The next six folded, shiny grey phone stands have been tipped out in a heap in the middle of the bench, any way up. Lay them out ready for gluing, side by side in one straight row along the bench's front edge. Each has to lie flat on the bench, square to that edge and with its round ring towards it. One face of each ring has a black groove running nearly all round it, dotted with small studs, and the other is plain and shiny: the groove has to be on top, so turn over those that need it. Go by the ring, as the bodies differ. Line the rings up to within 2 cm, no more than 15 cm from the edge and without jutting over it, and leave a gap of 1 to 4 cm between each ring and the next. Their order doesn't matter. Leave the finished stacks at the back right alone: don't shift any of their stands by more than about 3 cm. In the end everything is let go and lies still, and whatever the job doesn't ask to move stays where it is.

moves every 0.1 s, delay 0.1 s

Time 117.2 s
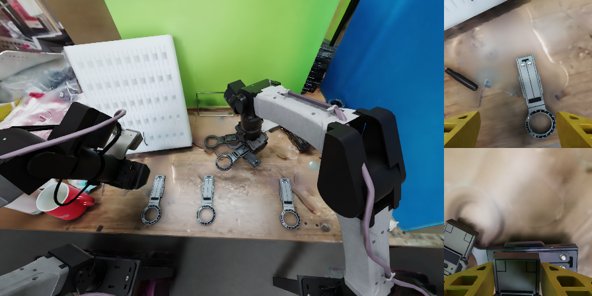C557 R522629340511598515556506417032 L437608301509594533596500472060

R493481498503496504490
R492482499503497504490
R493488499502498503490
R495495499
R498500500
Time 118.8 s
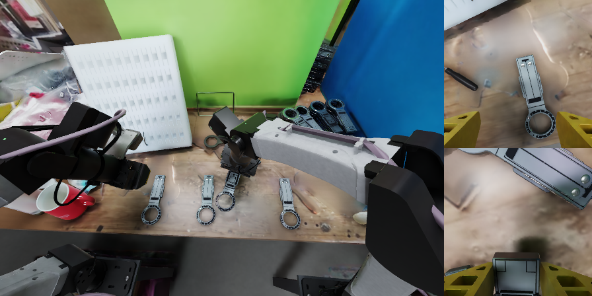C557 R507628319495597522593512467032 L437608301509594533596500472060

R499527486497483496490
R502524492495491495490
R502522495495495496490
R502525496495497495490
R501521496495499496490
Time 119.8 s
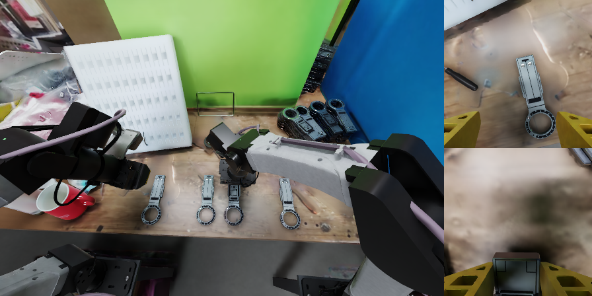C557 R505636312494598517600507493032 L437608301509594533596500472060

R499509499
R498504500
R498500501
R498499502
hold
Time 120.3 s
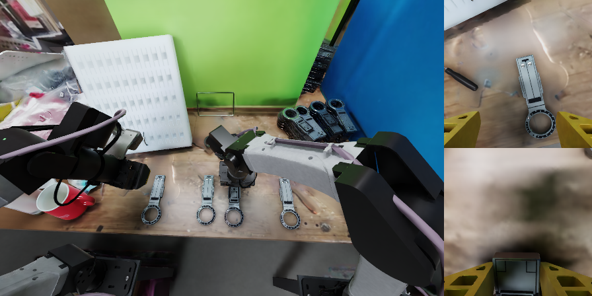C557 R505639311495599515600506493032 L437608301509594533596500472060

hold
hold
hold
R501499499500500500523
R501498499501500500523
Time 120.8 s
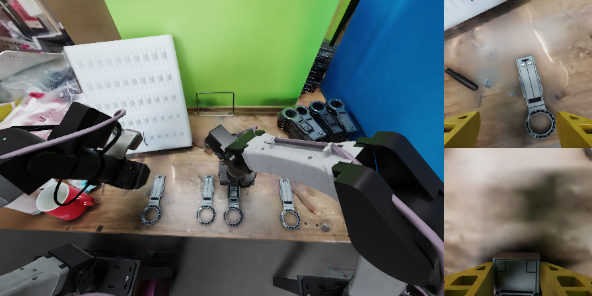C557 R504639312495599515600506493033 L437608301509594533596500472060

R501497499501500501519 L512496509499506501500
R501495499 L524492517499512502500
R501489498502500502500 L541488530498523505500
R501483498504500503500 L552488536497532507500
R505469496506499503500 L558489540498538507500
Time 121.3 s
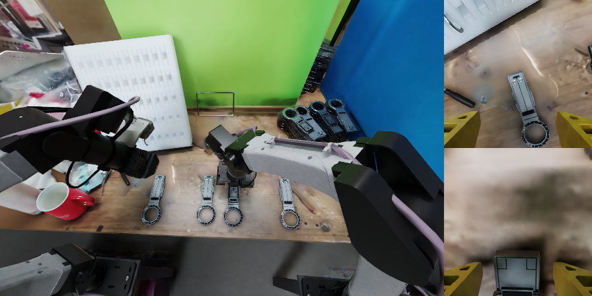C557 R504639312495599515600506493053 L445603310511594533592502461060

R510456494508498504500 L560492540498542507500
R533452488510495501506 L560496540498546507500
R554455482510492496506 L561500541498548506500
R571463479510491493500 L560509541499548505500
R578469484511491491500 L560516541500548504500
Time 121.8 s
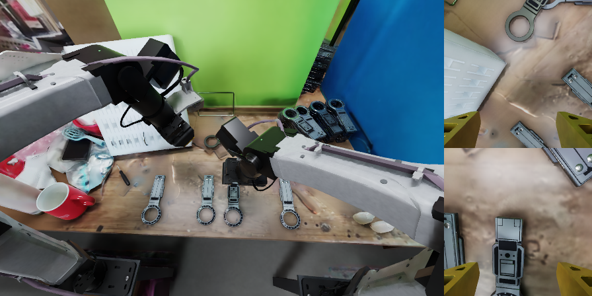C557 R511622307489597524599511500059 L469598330518595525562509422060

R581473483510491491500 L556531538500545504500
R580476482509491491500 L553543536500542503500
R575478482507491492500 L540556526498531502500
R569480481506491492500 L530564517497521502500
R552487483503492494500 L519556506495512502500
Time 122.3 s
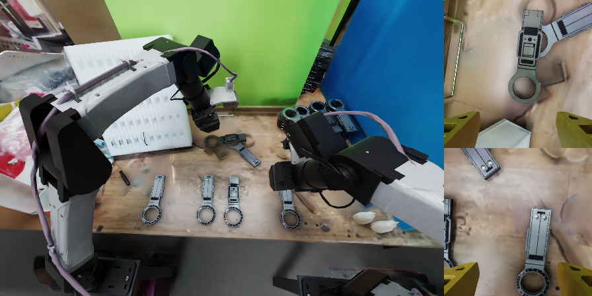C557 R541609300493594534600505507059 L489610349524596517521512403060

R538493484501493496500 L513545500494508502500
R520501488499494497500 L509528496495506501500
R511505490498495498500 L508517496496505500500
R505507491498497499500 L508511495497504499500
R505507491 L507512495497503500500
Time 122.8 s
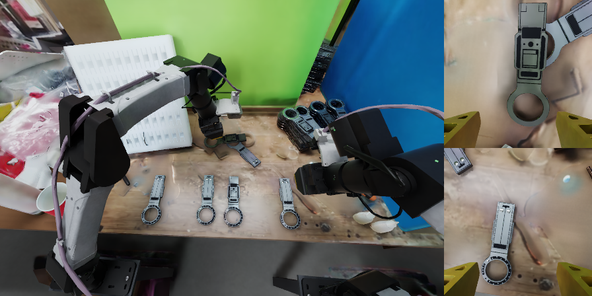C557 R552604298495593537599500512059 L491621351523596514516510402060

R505507491 L506514493496503500500
R505507491 L506514493496503500500
R504505493 L505512494497503500500
R502503496 L504509496498502500500
R501502498 L501505497
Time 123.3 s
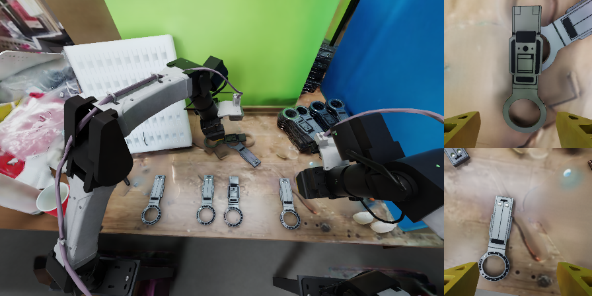C557 R553605296496593536599500513059 L492623350523597511514508401060

L500503498
L499503498
L498503498
L498503498
L498503498
L499502499
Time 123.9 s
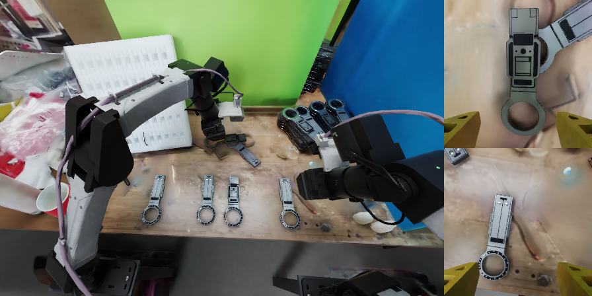C557 R553606295496593536599500513059 L493624350524597511513508401060

hold
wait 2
L500500501498500501500
L502501501497500502500
L504510504496500502500
L506517506496500501500
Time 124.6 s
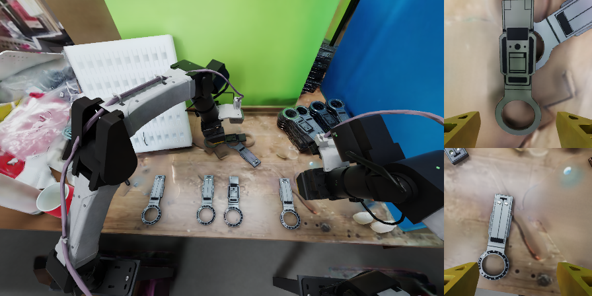C557 R553606295496593536599500513059 L492626349521598507513504401060

L506523504497500500500
L505526503
L505521503499500499500
L503521498
L503520497497500501500
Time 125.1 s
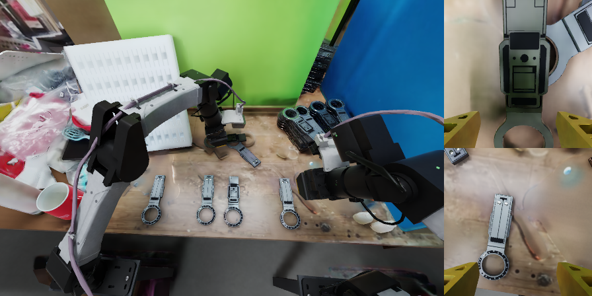C557 R553606295496593536599500513059 L494635351521598504512502401060

L503516497497500501500
L502510498
L502504500
L502499501
L502497502
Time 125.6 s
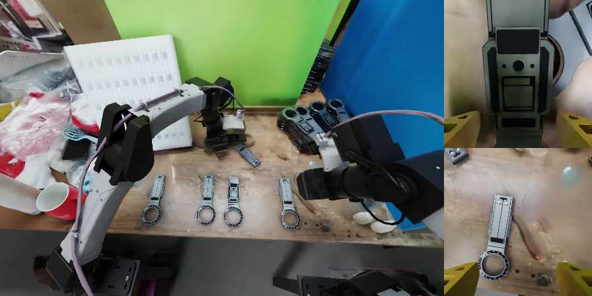C557 R553606295496593536599500513059 L495641350519598501512499401060

L502497501
L502497501
L502498501
L502498502
L502498502501500500484
L501499501501500500484
L500500500500500500460
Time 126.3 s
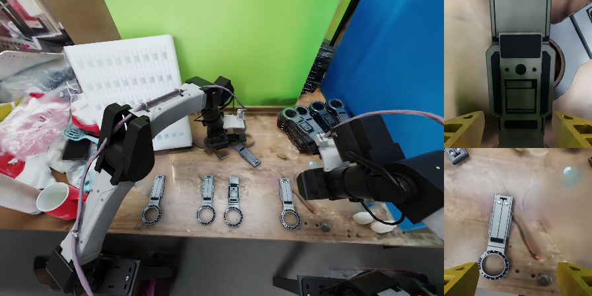C557 R553606295496593536599500513059 L495641350520598501512499401053

L500500500500500501460
L500500500500500500470
L500500501500500500470
L499494500501500500470
L499488501502500499490
L500474500504498497490
L501461499505497495490
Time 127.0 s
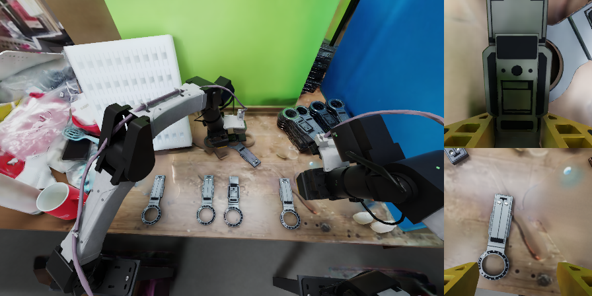C557 R553606295496593536599500513059 L495641350520598501512499401032

L507453492503487487490
L515446488500477479490
L516449485496475477490
L514458483493477479490
L508471486494484486490
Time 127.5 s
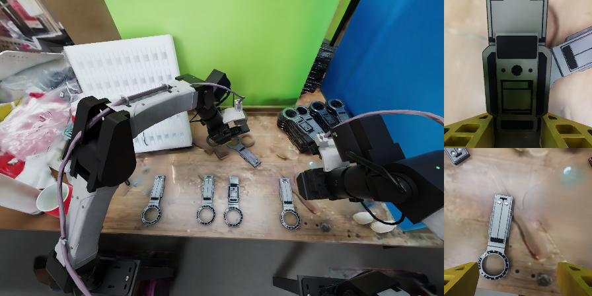C557 R553606295496593536599500513059 L499631348535593508530497405032

L504480489495491492490
L502482494498495495490
L502481497501498495490
L501481497502499496490
L500481497502500497490
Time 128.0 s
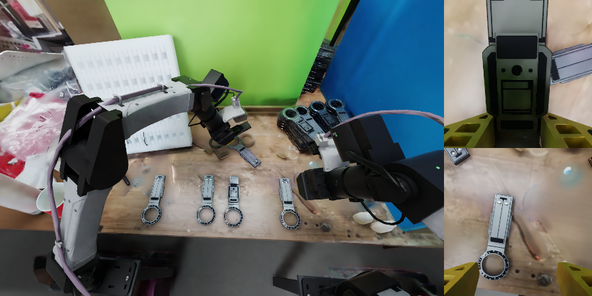C557 R553606295496593536599500513059 L500630345540591506540488409032

L500481498502500497490
L501485500502500498490
L500494499
hold
L499504499
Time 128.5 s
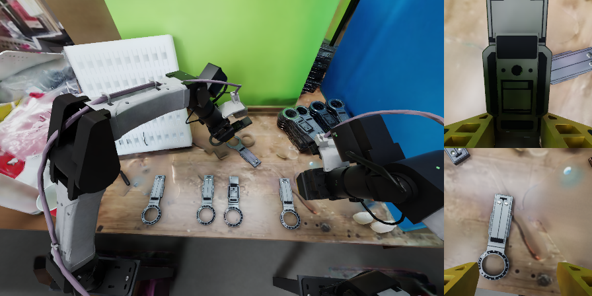C557 R553606295496593536599500513059 L500624345543590508540489409032

L499504499
L499503500
L499503500
L499503500
L499502500
L499503500
L500502500
L500502500
R492498509504508509515 L503497496497493493490
R484497518508516518515 L506491491495486487490
R477495525512526533507 L509480484487476475490
R473495525512532544500 L512465483482469466490
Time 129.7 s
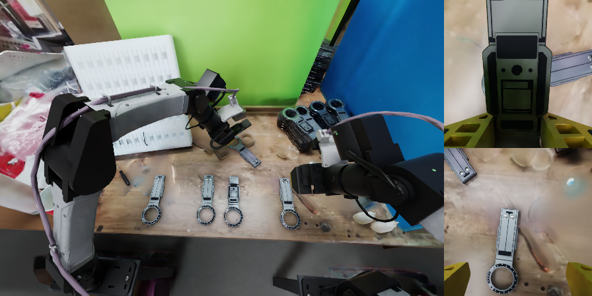C557 R552605299492591541600505508073 L501627344546589509544486411032

R473495521509532551500 L513458481474467460490
R472496517505530556500 L511461480466469458490
R474497514501524555500 L508468479459475459490
R475498512498518554500 L504474480454480460490
R477499510495512550500 L504475480451487463490
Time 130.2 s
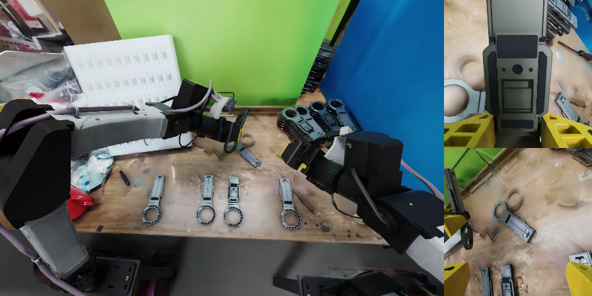C557 R544601312463558572571568481073 L508615337582556514553437443032

R478501509493508547500 L504473479449493465490
R480505509491504542500 L505472477449500469490
R481506508491501539500 L505477476447506472490
R482507509491499535500 L504488476448511480490
R482508509490497533500 L504502476447514487490
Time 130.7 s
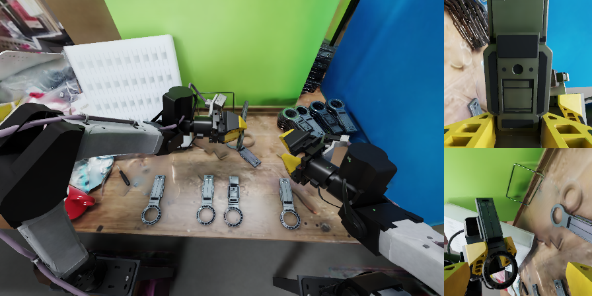C557 R538599319445527580521596482073 L513600329599515499515402486032

R481510514489496527500 L504515477457512495490
R478511518490495522500 L505518478467509499490
R477510521491495514500 L504516486479505502490
R477504525494495508500 L503514492487503502490
R482494519499496505500 L501513498493501502490
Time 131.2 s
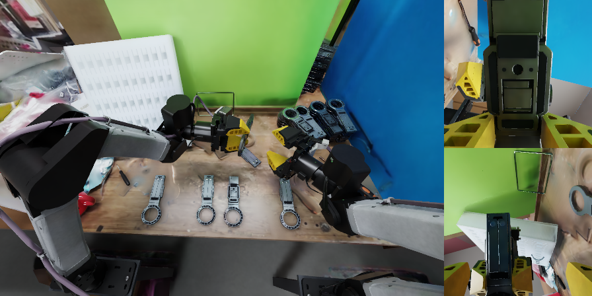C557 R533605326438517576493596473073 L514599322599503484506403523032

R487491512502497503500 L500513501495500502490
R491491506502497502500 L500512501497500501490
R492492505503497501500 L500512501
R492492505503498501500 L500511501
R493493505503498501500 L500506501
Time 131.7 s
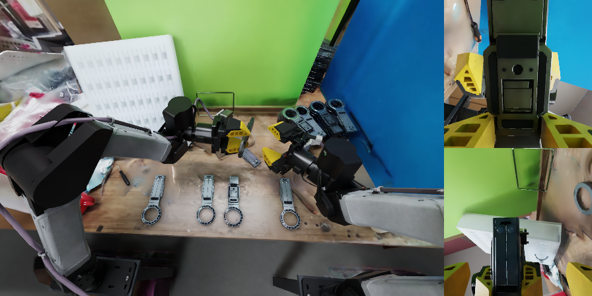C557 R531605329436516575491595472073 L515601321599503483508404528032

R494494504
R497497503
R498498501
hold
hold
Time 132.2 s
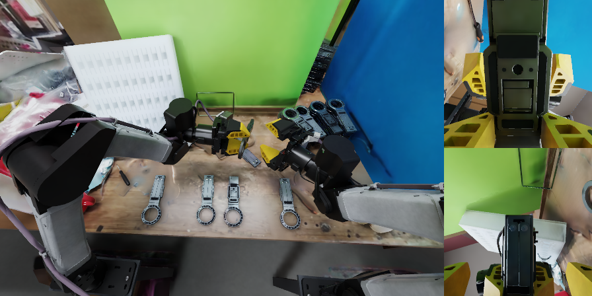C557 R530603330435514575491596474073 L515602321599503483508405529032

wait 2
R494502510499499500500
R488505520
R484507524499498499500
R484509522
R488506517499499499500
R490506514499499499500
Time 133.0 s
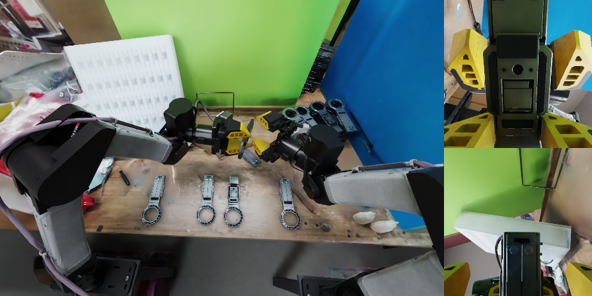C557 R524604338432514572491596473073 L515602321599503483508405529032

R494505510
R495507508
R497507504
R500507503
R501506502
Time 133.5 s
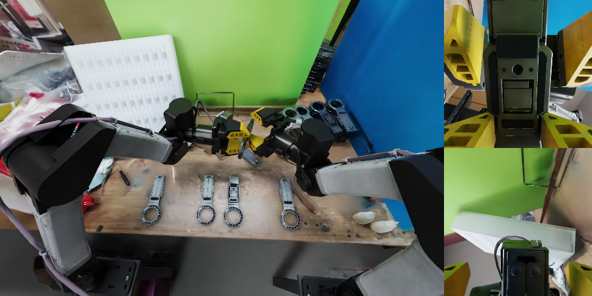C557 R520605342431513571492596474073 L515602321599503483508405529032

R502506502
R502506502
R502506502
R502505502
R501503501
R501502501500501500481
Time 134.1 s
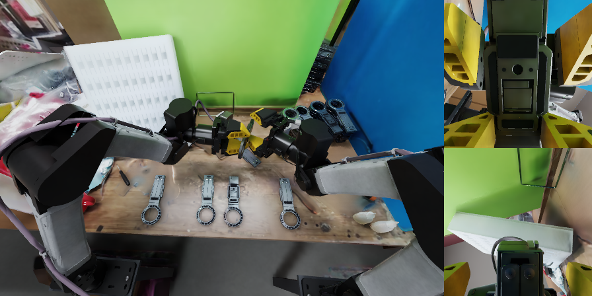C557 R520606342431515571492596472073 L515602321599503483508405529032

R501501501500501500481
R501501501500500500460
R501499501501500500460
R500499501501500500461
R500499501501500500469
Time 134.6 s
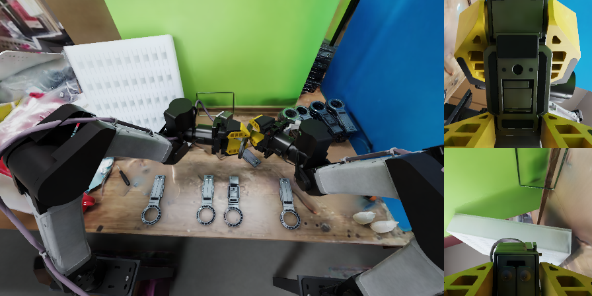C557 R520606342431515571492596472032 L515602321599503483508405529032

R500499501501500500469
R500499501501500500469
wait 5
L500499500500500500518
L500499500500500500518
L500499500500500500516
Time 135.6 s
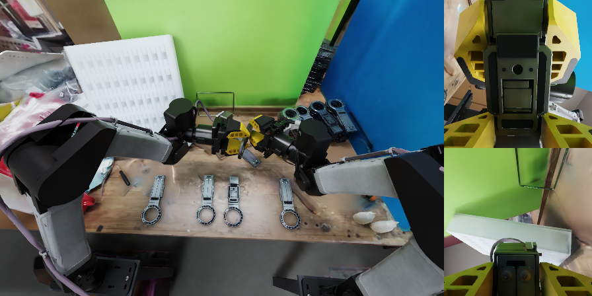C557 R520607342431515571492596472032 L515602321599503483508404528040

hold
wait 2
R510497490499502498490 L488498499501495502500
R519496481499503496490 L477496498502489504500
R521500472498503485490 L467493490510480511500
R521504469499503475490 L462487489521472517500
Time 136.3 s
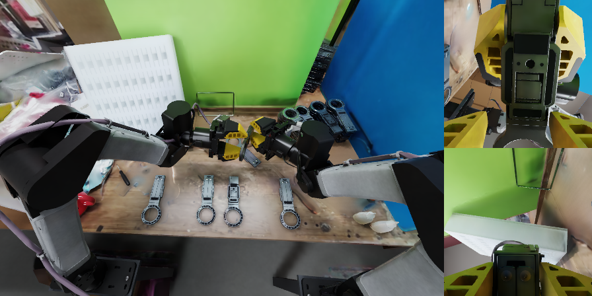C557 R521607340432517571494596471032 L513604320599506485511406531048

R516508469502501465490 L459486490532472523510
R514512470504498460490 L457491496536475529510
R510519468504492452490 L456501496534481535505
R509521470505488447490 L454507496532485538500
R507518475508482443490 L450508497530491542500
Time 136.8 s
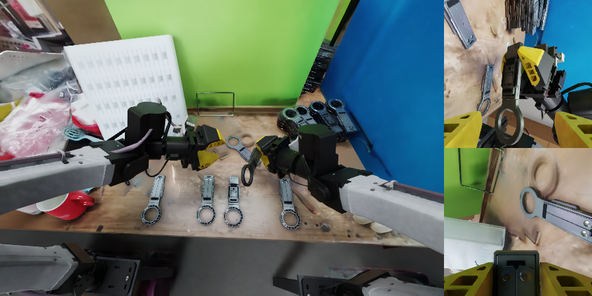C557 R526616324448558563542581459032 L494601313589542520539409516057

R507516478510477440490 L447510496527496545500
R509519481508474442490 L442506497525503549500
R511524483506473444490 L441496500525508550500
R511530488504479455490 L434493499521515551500
R511533489503484465490 L427496497516520553500
